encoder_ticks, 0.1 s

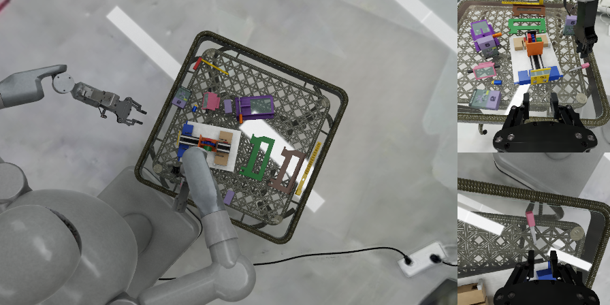R joints 81 24 -101 -85 -13 -60 62, 338 -32 87, -26 11 -96, -50 83 24, 22. L joints -65 86 91 -111 -60 1 -37, 380 197 186, 37 -79 -49, -91 -42 0, 30. Camera 414 -191 1491, 7 7 -99, 71 -70 0
2973,2317,899,1081,1896,1361,2757,22,1305,3026,3080,785,1364,2058,1630,30

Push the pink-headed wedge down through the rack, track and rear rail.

2980,2280,874,1040,1853,1394,2803,21,1305,3026,3080,785,1364,2058,1630,30
